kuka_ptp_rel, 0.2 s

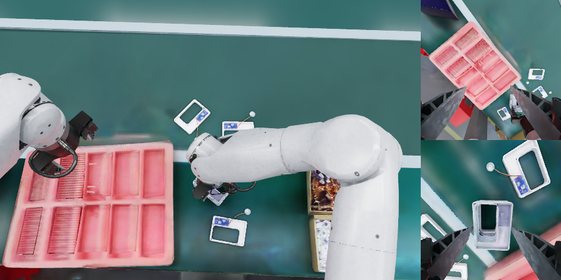R joints 9 -82 -43 -97 -43 -40 29, 329 6 58, 1 0 -100, -79 61 0, 71. L joints -77 -51 91 -115 146 17 56, 329 300 284, 0 0 -100, 80 -60 0, 82. Camera 100 6 1084, 32 1 -95, 3 -100 0

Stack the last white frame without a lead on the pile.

R: PTP_REL {A1 1.35, A2 0.33, A3 0.37, A4 -0.94, A5 1.19, A6 -0.46, A7 0.42}
R: GRIP(82.5)
L: GRIP(82.6)
